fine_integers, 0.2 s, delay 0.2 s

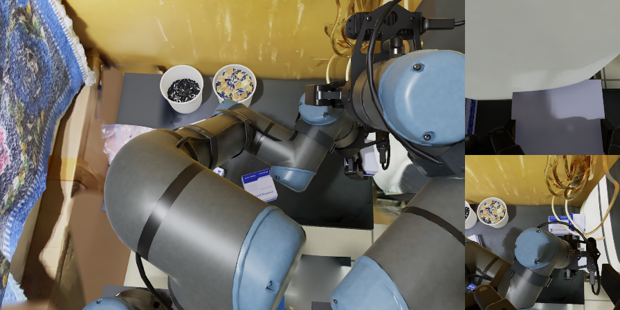R 371 -143 442, 46 0 -89, 4 -100 2, 88. L 414 -257 43, 0 -47 -88, -100 0 0, 69. Camera 69 -3 1028, 32 5 -95, 8 -100 -3
37125,-14337,44179,30435,759,7338,8759,41370,-25685,4337,19535,-19468,4847,6888

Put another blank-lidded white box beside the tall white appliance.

37126,-14336,44180,30435,759,7338,8760,41421,-25994,3407,19547,-19456,4844,2869
